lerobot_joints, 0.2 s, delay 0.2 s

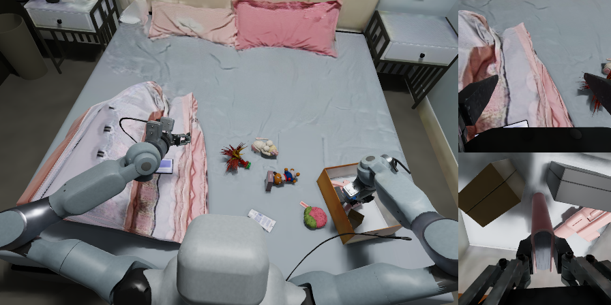R joints -84 -40 28 100 11 12 -55, 433 -509 80, 14 -24 -96, 86 51 0, 22. L joints 112 21 -100 -123 -139 30 -56, 551 226 286, 82 -8 -57, -11 -99 -1, 101. Camera -95 -9 1115, 56 3 -83, 8 -100 2
{"right_j1.pos": -83.7, "right_j2.pos": -39.6, "right_j3.pos": 28.2, "right_j4.pos": 99.7, "right_j5.pos": 11.1, "right_j6.pos": 11.9, "right_j7.pos": -55.1, "right_grip.pos": 22, "left_j1.pos": 111.9, "left_j2.pos": 20.7, "left_j3.pos": -99.9, "left_j4.pos": -123.4, "left_j5.pos": -138.9, "left_j6.pos": 29.9, "left_j7.pos": -56.1, "left_grip.pos": 100}

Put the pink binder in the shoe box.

{"right_j1.pos": -83.7, "right_j2.pos": -39.7, "right_j3.pos": 28.4, "right_j4.pos": 99.6, "right_j5.pos": 11.2, "right_j6.pos": 12.0, "right_j7.pos": -55.3, "right_grip.pos": 39, "left_j1.pos": 111.9, "left_j2.pos": 20.7, "left_j3.pos": -99.9, "left_j4.pos": -123.4, "left_j5.pos": -138.9, "left_j6.pos": 29.9, "left_j7.pos": -56.1, "left_grip.pos": 100}
